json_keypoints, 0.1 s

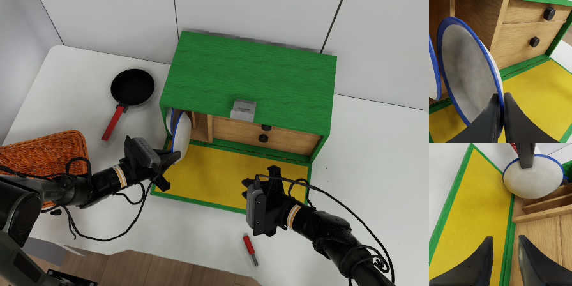R 292 -69 168, 44 74 -51, 65 13 75, 24. L 352 119 143, 66 -69 -30, -63 -72 28, 3. Camera 12 -48 990, 42 8 -91, 20 -98 0
{"right": {"points": [239.7, -158.2, 228.9, 277.9, -71.9, 151.7, 306.4, -66.4, 184.3]}, "left": {"points": [273.4, 201.6, 180.1, 344.9, 110.4, 146.8, 359.4, 127.0, 140.2]}}

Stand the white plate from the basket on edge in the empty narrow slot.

{"right": {"points": [239.9, -158.2, 229.0, 277.9, -71.9, 151.8, 306.3, -66.3, 184.2]}, "left": {"points": [281.9, 204.6, 178.9, 354.4, 115.3, 143.4, 366.9, 129.9, 137.8]}}
